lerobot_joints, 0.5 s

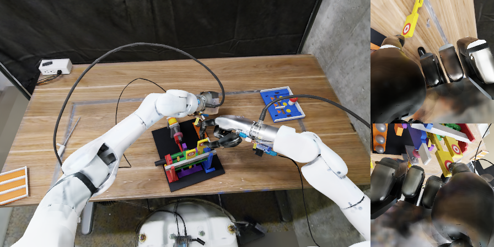R joints -75 -48 5 -137 -6 -5 32, 391 -54 228, -16 73 -66, -98 -21 0, 6, tips -13 -157 234, -14 -170 235, 3 -143 142, 23 -147 143, 40 -148 124. L joints 5 12 63 -68 98 -35 -5, 642 -97 56, 59 21 -78, 34 -94 0, 30, tips -44 147 232, -44 186 232, -19 151 138, 1 153 133, 18 163 120. Camera 34 36 875, 55 -5 -83, -10 -100 0
{"right_j1.pos": -74.7, "right_j2.pos": -48.5, "right_j3.pos": 4.9, "right_j4.pos": -137.3, "right_j5.pos": -5.8, "right_j6.pos": -5.0, "right_j7.pos": 32.0, "right_grip.pos": 6, "right_thumb_x.pos": -13.0, "right_thumb_y.pos": -157.3, "right_thumb_z.pos": 234.1, "right_index_x.pos": -13.8, "right_index_y.pos": -170.1, "right_index_z.pos": 235.0, "right_middle_x.pos": 2.9, "right_middle_y.pos": -143.3, "right_middle_z.pos": 141.8, "right_ring_x.pos": 22.9, "right_ring_y.pos": -146.8, "right_ring_z.pos": 142.8, "right_little_x.pos": 39.9, "right_little_y.pos": -148.3, "right_little_z.pos": 124.4, "left_j1.pos": 4.7, "left_j2.pos": 12.4, "left_j3.pos": 63.2, "left_j4.pos": -67.6, "left_j5.pos": 97.6, "left_j6.pos": -34.5, "left_j7.pos": -5.3, "left_grip.pos": 32, "left_thumb_x.pos": -43.6, "left_thumb_y.pos": 147.0, "left_thumb_z.pos": 231.8, "left_index_x.pos": -43.6, "left_index_y.pos": 186.2, "left_index_z.pos": 231.9, "left_middle_x.pos": -19.4, "left_middle_y.pos": 150.6, "left_middle_z.pos": 138.3, "left_ring_x.pos": 1.2, "left_ring_y.pos": 152.5, "left_ring_z.pos": 133.1, "left_little_x.pos": 17.9, "left_little_y.pos": 163.5, "left_little_z.pos": 120.4}

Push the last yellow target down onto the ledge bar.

{"right_j1.pos": -75.3, "right_j2.pos": -48.3, "right_j3.pos": 3.4, "right_j4.pos": -135.2, "right_j5.pos": -7.0, "right_j6.pos": -2.7, "right_j7.pos": 30.7, "right_grip.pos": 0, "right_thumb_x.pos": -13.1, "right_thumb_y.pos": -156.9, "right_thumb_z.pos": 234.3, "right_index_x.pos": -13.9, "right_index_y.pos": -170.2, "right_index_z.pos": 235.0, "right_middle_x.pos": 2.8, "right_middle_y.pos": -143.4, "right_middle_z.pos": 141.7, "right_ring_x.pos": 22.9, "right_ring_y.pos": -146.8, "right_ring_z.pos": 142.9, "right_little_x.pos": 39.9, "right_little_y.pos": -148.3, "right_little_z.pos": 124.4, "left_j1.pos": 4.7, "left_j2.pos": 12.4, "left_j3.pos": 63.2, "left_j4.pos": -67.6, "left_j5.pos": 97.6, "left_j6.pos": -34.5, "left_j7.pos": -5.3, "left_grip.pos": 32, "left_thumb_x.pos": -43.6, "left_thumb_y.pos": 147.0, "left_thumb_z.pos": 231.8, "left_index_x.pos": -43.6, "left_index_y.pos": 186.2, "left_index_z.pos": 231.9, "left_middle_x.pos": -19.3, "left_middle_y.pos": 150.6, "left_middle_z.pos": 138.4, "left_ring_x.pos": 1.2, "left_ring_y.pos": 152.5, "left_ring_z.pos": 133.1, "left_little_x.pos": 17.9, "left_little_y.pos": 163.5, "left_little_z.pos": 120.4}
